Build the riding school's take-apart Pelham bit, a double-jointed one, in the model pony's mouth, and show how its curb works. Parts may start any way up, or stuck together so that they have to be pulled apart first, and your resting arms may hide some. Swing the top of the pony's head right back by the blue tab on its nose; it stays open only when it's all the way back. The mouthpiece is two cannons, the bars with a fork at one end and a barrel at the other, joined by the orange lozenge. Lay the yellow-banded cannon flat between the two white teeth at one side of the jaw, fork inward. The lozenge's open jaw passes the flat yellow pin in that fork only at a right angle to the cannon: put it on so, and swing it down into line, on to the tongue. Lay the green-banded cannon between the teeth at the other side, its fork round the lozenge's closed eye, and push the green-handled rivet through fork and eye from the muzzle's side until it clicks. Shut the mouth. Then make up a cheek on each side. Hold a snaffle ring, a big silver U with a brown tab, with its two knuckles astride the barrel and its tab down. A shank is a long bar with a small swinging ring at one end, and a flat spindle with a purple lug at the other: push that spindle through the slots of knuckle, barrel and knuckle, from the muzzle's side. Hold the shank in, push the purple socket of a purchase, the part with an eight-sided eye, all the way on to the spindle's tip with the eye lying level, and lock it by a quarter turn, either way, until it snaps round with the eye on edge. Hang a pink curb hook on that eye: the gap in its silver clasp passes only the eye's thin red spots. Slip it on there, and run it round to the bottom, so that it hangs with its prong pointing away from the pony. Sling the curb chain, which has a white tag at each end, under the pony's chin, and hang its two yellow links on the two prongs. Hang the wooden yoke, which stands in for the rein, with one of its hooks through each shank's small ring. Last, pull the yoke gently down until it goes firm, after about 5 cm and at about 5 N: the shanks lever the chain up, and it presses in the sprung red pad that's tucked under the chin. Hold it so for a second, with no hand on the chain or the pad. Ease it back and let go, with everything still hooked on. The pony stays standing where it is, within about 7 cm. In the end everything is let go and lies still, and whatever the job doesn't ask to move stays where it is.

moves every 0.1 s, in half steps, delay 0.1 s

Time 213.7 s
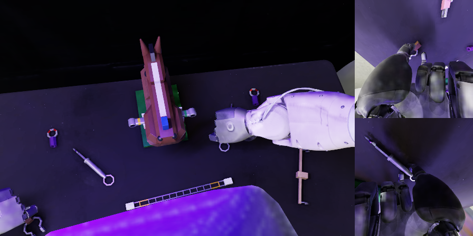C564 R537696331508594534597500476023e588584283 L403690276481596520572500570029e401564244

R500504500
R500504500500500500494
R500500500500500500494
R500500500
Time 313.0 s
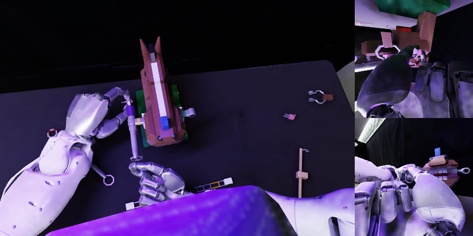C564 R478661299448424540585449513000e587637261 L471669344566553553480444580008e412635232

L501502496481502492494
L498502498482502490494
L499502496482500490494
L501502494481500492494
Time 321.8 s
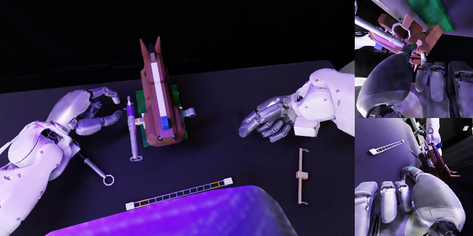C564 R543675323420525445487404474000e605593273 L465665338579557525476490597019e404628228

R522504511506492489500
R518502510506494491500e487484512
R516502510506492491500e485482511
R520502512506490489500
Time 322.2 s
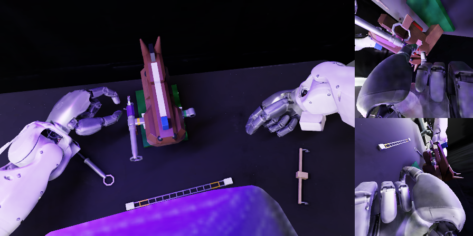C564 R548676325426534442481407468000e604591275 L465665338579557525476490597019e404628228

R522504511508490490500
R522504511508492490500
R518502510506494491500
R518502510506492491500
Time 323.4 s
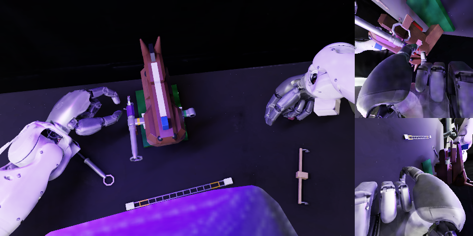C564 R563678332448560438468420449000e600587277 L465665338579557525476490597019e404628228

R516502510506492491500
R516502510506492491500
R522504511506492489500
R522504513508492490500
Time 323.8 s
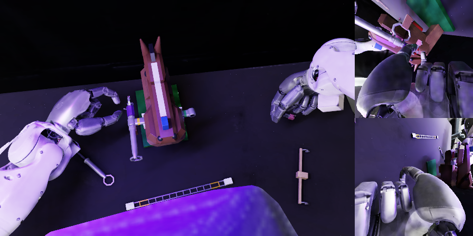C564 R567679335457566438465425444000e598587278 L465665338579557525476490597019e404628228

R522504513508492490500
R518504510506492491500
R518504510506492491500
R522504513508492490500
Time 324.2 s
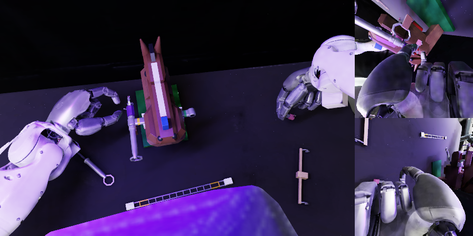C564 R572680337466572440463431438000e598586278 L465665338579557525476490597019e404628228

R522502513508492490500
R522504513508492490500
R518504512506492491500
R518502510506492491500
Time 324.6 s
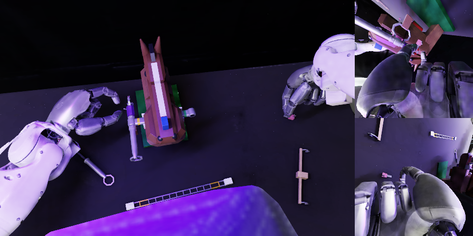C564 R577681340476578442462438431000e597585279 L465665338579557525476490597019e404628228

R520504511506492489500
R522504513508492490500
R522504513508490490500
R518502510506492491500
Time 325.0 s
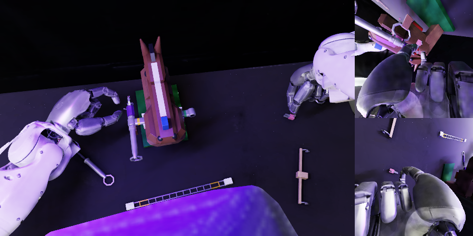C564 R581682342484582445462444427000e596585279 L465665338579557525476490597019e404628228

R518504510506494491500
R522504513508492490500
R522504513508490490500
R522504513506492489500
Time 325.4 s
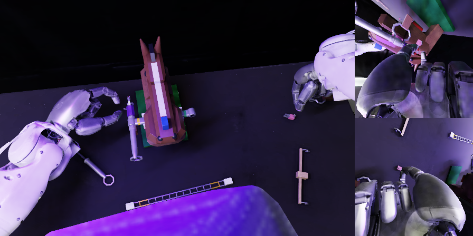C564 R586683344494586449462451422000e596585279 L465665338579557525476490597019e404628228

R516504510506494491500
R516504510506492491500
R524504513508492490500
R522504513508492490500
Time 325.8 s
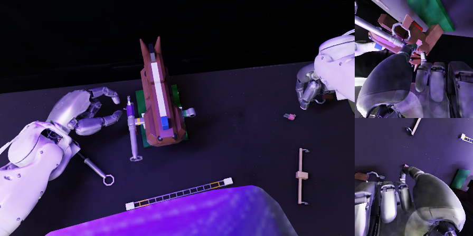C564 R591684347505589454464459416000e595585280 L465665338579557525476490597019e404628228

R522504511506490489500
R518502510506492491500
R518504510506494491500
R522504513509492488500
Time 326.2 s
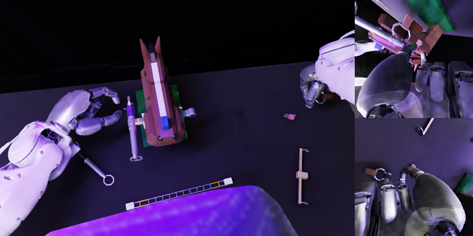C564 R595685349513590458466465413000e595584280 L465665338579557525476490597019e404628228

R522504513509490488500
R522504513508490490500
R518504510506494491500
R518504510506494491500
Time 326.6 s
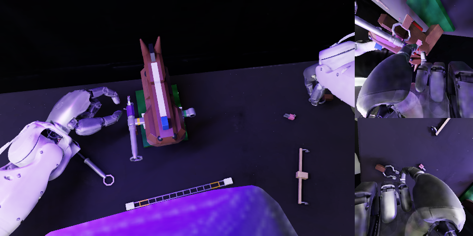C564 R600685351524591466469473409000e595585280 L465665338579557525476490597019e404628228

R522504513506492489500
R524504511506492489500
R522504511508490490500
R518504510506492491500
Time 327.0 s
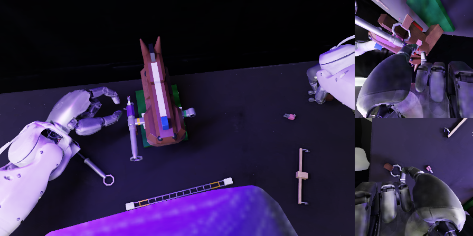C564 R605686354532590471472480406000e595585280 L465665338579557525476490597019e404628228

R518504510506494491500
R518504510506492491500
R516504510506492491500
R514504509506494491500
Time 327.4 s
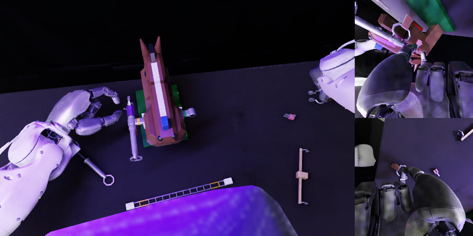C564 R610687356541589479477487403000e594586280 L465665338579557525476490597019e404628228

R515504507506494493500
R513504507505494495500
R511502506503496495500
R511502505503498495500
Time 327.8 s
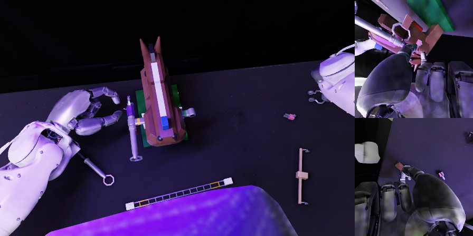C564 R613688358547587484481492402000e594587280 L465665338579557525476490597019e404628228

R509502506503496495500
R507502506503496497500
R507502506503496497500
R507500504
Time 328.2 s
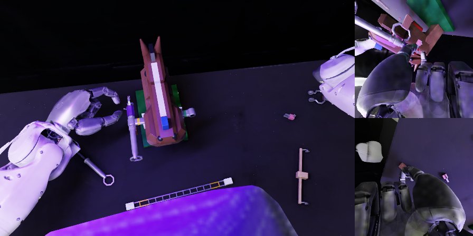C564 R615688359550586487483495402000e594588280 L465665338579557525476490597019e404628228

R505500503503498497500
R505502505
R505502503501498496500
R503502503503496497500
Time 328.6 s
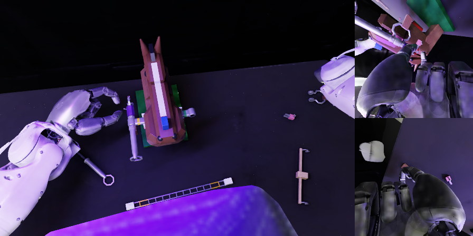C564 R617689359552585489484497401000e594589280 L465665338579557525476490597019e404628228

R503502503
R505500503500498498500
R507500504501498496500
R505502503503498497500
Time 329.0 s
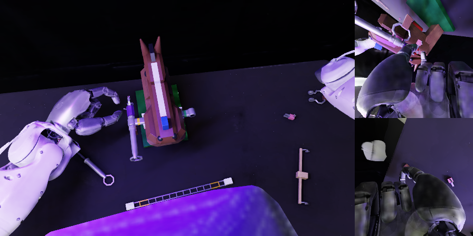C564 R618689360554584491486498401000e594589281 L465665338579557525476490597019e404628228

R503502505503498497500
R505500503502496498500
R505500503502496498500
R503500503
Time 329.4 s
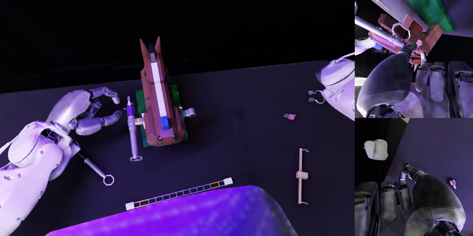C564 R619689361556583493488500401000e594590281 L465665338579557525476490597019e404628228

hold
hold
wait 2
L496504491501506513500
L490510481503512525500
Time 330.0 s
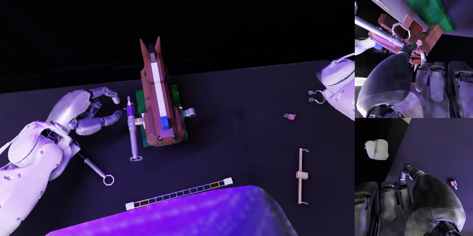C564 R619689361556583494488501401000e594590281 L465665337578558525478489597019e403628228

L490506488502508519500
L491506486504508517505
L490510479505512526505
L493506486502508519500
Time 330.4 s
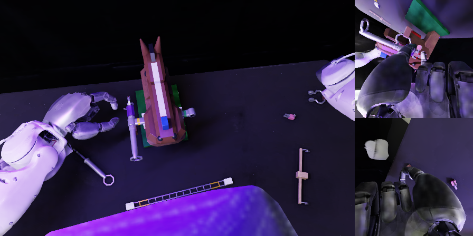C564 R619689361556583494488501401000e594590281 L463667334569570521488483598022e400625227

L491506486502508517500
L488510479505512526500
L491506486504510519500
L491506486502510519500
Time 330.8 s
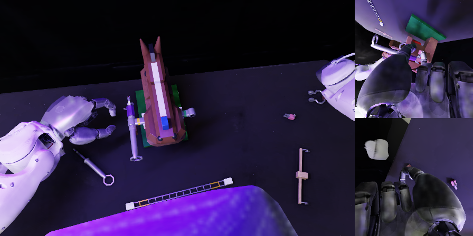C564 R619689361556583494488501401000e594590281 L461669330558579518498480598023e398621227

L490510479505512526500
L493506486504508517500
L491506486502508517500
L490510481503512525500
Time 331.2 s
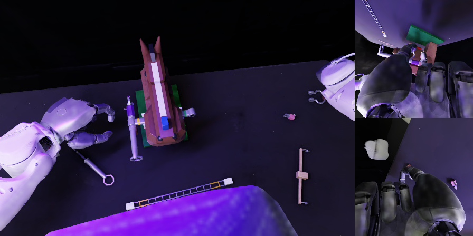C564 R619689361556583494488501401000e594590281 L459671326547587516508478597023e396618226

L491508486504508519500
L491508486504508517500
L490514481503512523500
L493510486502510519500
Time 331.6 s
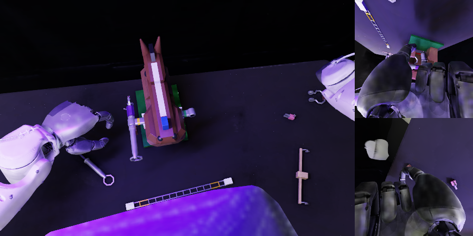C564 R619689361556583494488501401000e594590281 L457673323535592515518477596023e394616225

L493510486502508519500
L492514482503510523500
L491512484504510519500
L491514484504510517500
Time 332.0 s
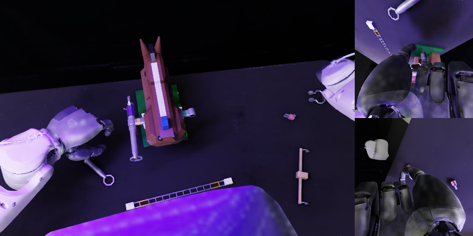C564 R619689361556583494488501401000e594590281 L455676319519597515530479593023e393614225

L492518482504510521500
L491514484504510521500
L491514486504510519500
L491518484504510521500
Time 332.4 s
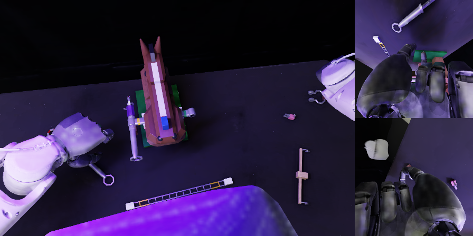C564 R619689361556583494488501401000e594590281 L453679315506598517540482590023e392612224

L491518484502510521500e494478509
L493516486502508517500e494476511
L492512488504508517500
L493512486502508517500
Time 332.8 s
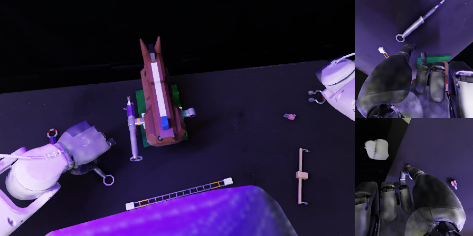C564 R619689361556583494488501401000e594590281 L451683312492598520549487586023e391609225

L494510490503506513500
L494510490503506513500e497480512
L494510490501506513500e497476516
L495506495502506511500
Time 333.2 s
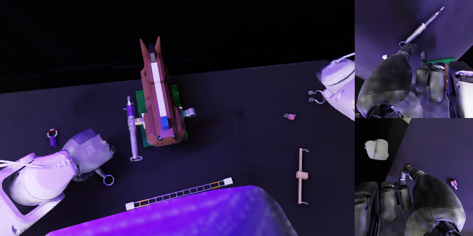C564 R619689361556583494488501401000e594590281 L450686309483596522555491583023e391607226

L497508493502504509500
L497506493502504509500
L497506495502504509500e501478516
L498504498501502506500
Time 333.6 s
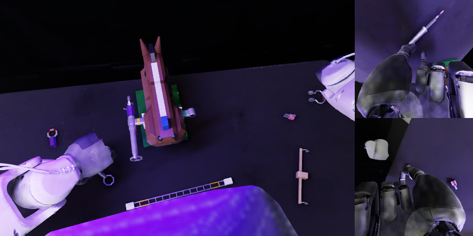C564 R619689361556583494488501401000e594590281 L449687308477595524558494581023e391605228

L498502498501502504500
L499504496501504504500
L499504496501504504500
L498502498501502506500
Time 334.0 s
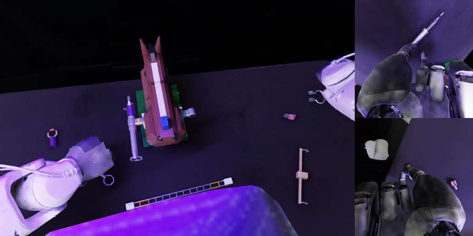C564 R619689361556583494488501401000e594590281 L448688307473593525560496580023e391602230

L498502498501502506500
L498504498501504504500e502480517
L498504498503504505500e502478517
L498502498503502505500
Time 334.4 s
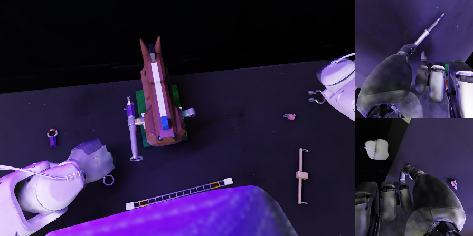C564 R619689361556583494488501401000e594590281 L448689306470592526562498579023e391599232

L501504496501502504500
L499504496501502506500
L499504496501504506500e506478520
L498504498e507474522
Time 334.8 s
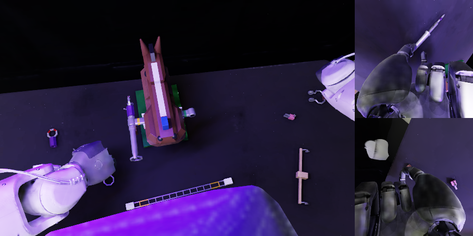C564 R619689361556583494488501401000e594590281 L447690305467590527563500578023e392597234

hold
hold
hold
hold
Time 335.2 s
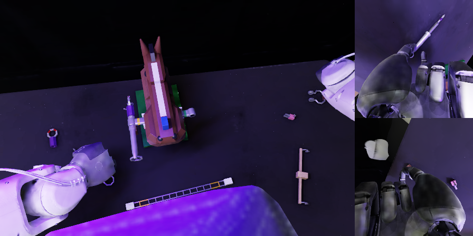C564 R619689361556583494488501401000e594590281 L447691305466590528564500577023e393594237

L500502500
L500504500
L500506500
L500508500e511480525
L502508500e514474530
L501504504
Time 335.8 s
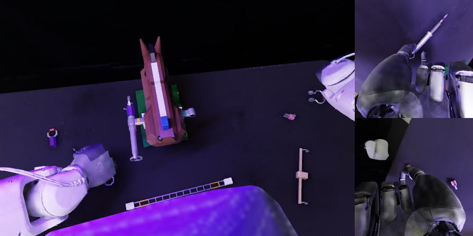C564 R619689361556583494488501401000e594590281 L447692304466590528564500577023e394593239

L500506500
L500506500
L500506500e515480526
L500508500e518474531
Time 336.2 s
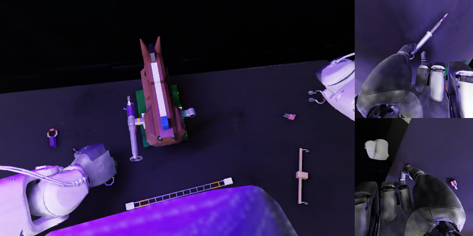C564 R619689361556583494488501401000e594590281 L447694304466590528564500577023e395592241

L501504504
L502506500
L500506500
L500506500e516484522
